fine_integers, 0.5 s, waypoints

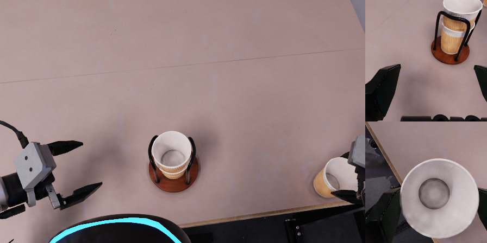R 175 -360 76, 26 48 -84, 85 -52 -3, 70. L 247 105 128, 34 -84 -43, -92 -38 2, 81. Camera 70 -41 678, 39 -6 -92, -14 -99 0
17489,-35979,7601,-24066,-13334,-6854,7002,24724,10546,12756,18672,-12360,11676,8144

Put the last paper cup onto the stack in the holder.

20035,-27966,15430,-22892,-14949,-6548,6698,24719,10536,12759,18667,-12373,11669,8179
